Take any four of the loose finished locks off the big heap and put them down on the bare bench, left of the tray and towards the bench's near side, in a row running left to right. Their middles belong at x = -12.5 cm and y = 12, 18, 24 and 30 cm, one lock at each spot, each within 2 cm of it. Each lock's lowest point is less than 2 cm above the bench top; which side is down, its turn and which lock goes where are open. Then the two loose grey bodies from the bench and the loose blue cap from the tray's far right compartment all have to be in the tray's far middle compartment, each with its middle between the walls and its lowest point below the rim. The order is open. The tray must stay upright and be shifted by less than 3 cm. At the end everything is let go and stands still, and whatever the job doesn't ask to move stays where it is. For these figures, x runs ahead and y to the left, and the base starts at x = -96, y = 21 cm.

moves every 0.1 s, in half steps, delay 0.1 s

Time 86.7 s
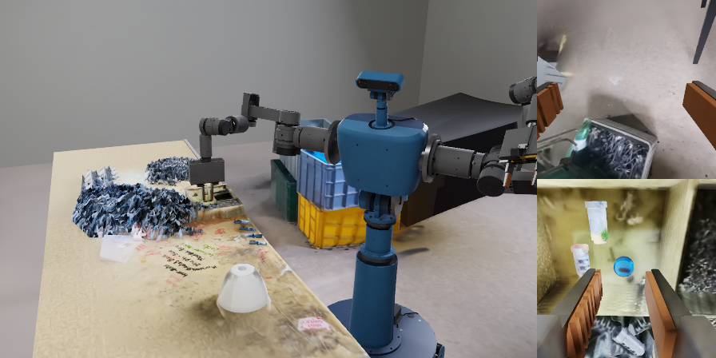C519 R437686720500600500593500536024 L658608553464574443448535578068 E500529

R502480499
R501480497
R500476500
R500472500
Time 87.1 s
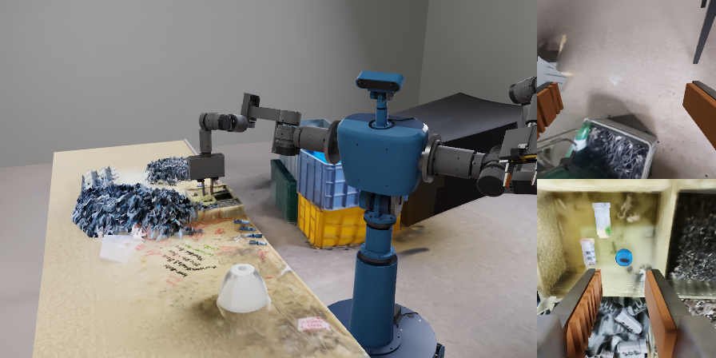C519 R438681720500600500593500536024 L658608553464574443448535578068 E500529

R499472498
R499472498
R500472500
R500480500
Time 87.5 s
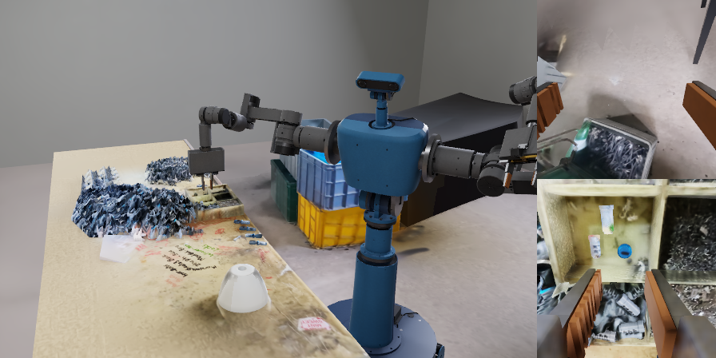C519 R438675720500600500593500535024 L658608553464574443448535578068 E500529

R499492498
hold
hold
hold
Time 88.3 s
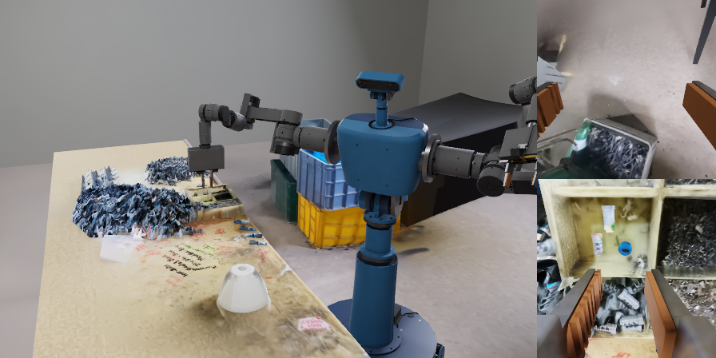C519 R437673720500600500593500535024 L658608553464574443448535578068 E500529

hold
hold
hold
hold
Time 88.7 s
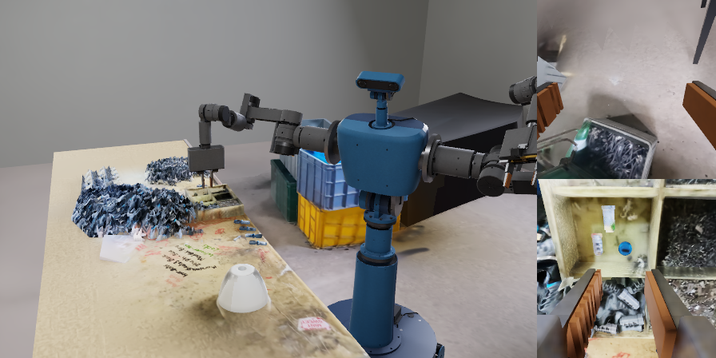C519 R437673720500600500594500535024 L658608553464574443448535578068 E500529

hold
hold
hold
hold
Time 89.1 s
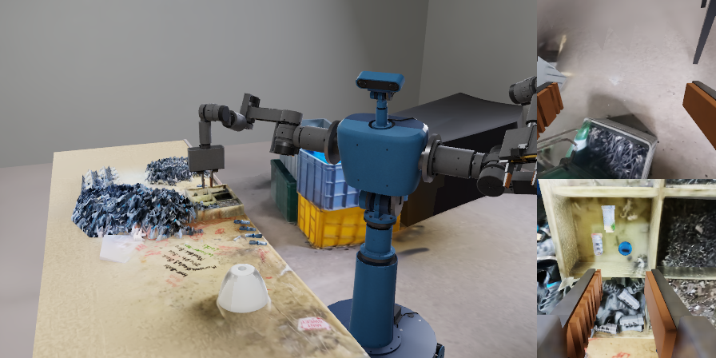C519 R437673720500600500594500535024 L658608553464574443448535578068 E500529

done
